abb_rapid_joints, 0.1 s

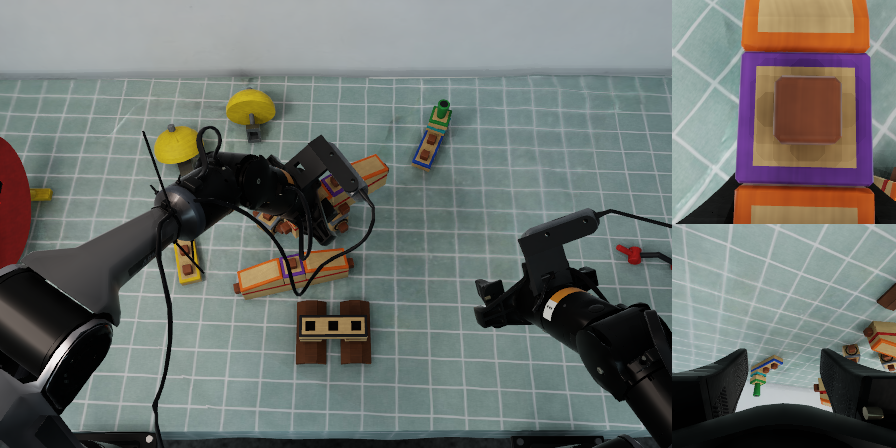R joints 21 54 -31 -2 36 3, 225 -213 150, 53 20 -82, -35 94 1, 58. L joints -33 106 -71 -26 34 41, 354 22 91, 27 -40 -87, -82 -57 1, 31. Camera -7 -3 852, 40 0 -92, 1 -100 0
T_ROB_R: MoveAbsJ [20.5,54.0,-30.6,-1.6,35.8,2.6], vmax, fine, tool0;
T_ROB_R: g_MoveTo 58.1;
T_ROB_L: MoveAbsJ [-33.3,106.1,-70.7,-25.6,33.6,40.8], vmax, fine, tool0;
T_ROB_L: g_MoveTo 31.4;

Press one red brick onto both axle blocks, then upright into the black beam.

T_ROB_R: g_MoveTo 59.4;
T_ROB_L: MoveAbsJ [-33.3,107.9,-68.1,-29.0,28.2,44.9], vmax, fine, tool0;
T_ROB_L: g_MoveTo 0.0;
